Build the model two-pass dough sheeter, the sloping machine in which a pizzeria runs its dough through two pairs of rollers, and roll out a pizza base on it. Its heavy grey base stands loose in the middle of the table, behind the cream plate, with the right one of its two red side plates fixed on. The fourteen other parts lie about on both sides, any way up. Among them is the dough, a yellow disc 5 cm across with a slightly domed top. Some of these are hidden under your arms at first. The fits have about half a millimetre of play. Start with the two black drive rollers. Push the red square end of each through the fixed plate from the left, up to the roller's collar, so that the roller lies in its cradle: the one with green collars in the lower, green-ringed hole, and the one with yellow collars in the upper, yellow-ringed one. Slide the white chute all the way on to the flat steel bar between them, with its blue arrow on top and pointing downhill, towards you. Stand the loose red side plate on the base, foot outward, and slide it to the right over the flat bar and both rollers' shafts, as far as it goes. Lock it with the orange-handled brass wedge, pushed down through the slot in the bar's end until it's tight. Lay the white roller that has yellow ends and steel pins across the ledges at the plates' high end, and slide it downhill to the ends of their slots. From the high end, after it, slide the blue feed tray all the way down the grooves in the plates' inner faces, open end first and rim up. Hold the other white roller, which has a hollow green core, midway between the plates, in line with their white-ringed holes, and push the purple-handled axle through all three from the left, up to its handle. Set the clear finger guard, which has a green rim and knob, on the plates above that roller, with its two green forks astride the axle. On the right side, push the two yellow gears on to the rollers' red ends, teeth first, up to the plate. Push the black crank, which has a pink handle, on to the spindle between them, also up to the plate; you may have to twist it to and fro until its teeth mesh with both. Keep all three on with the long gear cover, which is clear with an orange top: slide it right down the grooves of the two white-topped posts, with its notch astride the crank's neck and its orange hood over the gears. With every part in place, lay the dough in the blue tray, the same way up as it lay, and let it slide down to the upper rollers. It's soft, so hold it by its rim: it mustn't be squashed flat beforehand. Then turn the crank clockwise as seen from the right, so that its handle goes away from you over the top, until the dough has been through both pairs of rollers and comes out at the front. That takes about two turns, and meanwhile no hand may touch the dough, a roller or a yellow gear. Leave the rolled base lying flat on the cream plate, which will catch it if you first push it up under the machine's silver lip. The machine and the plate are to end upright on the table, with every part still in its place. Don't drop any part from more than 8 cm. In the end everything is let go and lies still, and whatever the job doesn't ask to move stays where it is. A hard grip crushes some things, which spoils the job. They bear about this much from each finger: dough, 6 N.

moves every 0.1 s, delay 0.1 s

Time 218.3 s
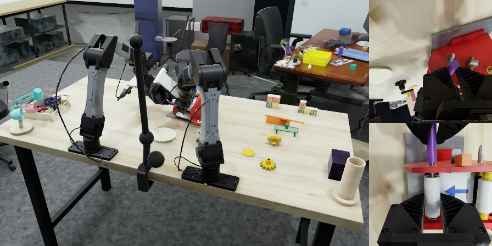C530 R504669582500577563543443570026 L486667593563577494549466580014

L508501493
L505501495
L505501495
L505501495
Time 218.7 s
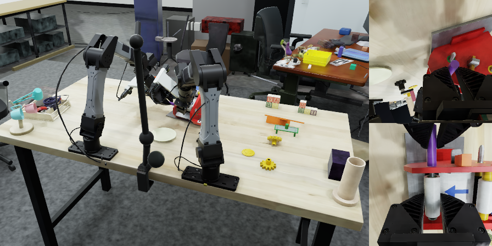C530 R504669582500577563543443570026 L487667592563577494549466580014

L505501495
L505501495
L505501495
L505501495
L505501496
R501499500500500500525 L504501496499501500523
R501500500500500500525 L504501496499501500523
R501502498500500499513 L504501497499501499517
R501505495 L497501504
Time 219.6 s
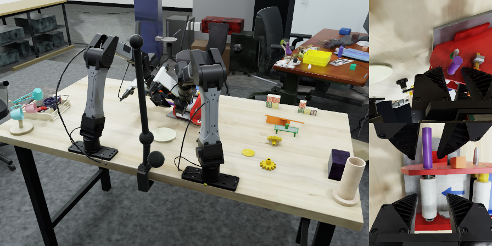C530 R504667584500576565543442569050 L490667589563577492551466579035

R501505495 L494501506
R502505495 L495501505
R501506495 L496501505
R501505495 L497501504
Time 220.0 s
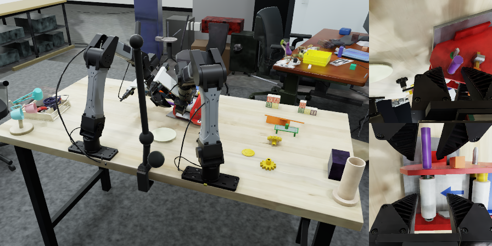C530 R504667584500576565543441568050 L489667590564577492550466579035

R501505495 L499501502
R500505495
R500504496
R500502497
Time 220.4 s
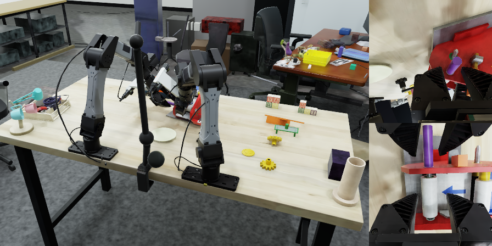C530 R505668583501577564543442569050 L489667590564577492550466580035

hold
hold
hold
hold
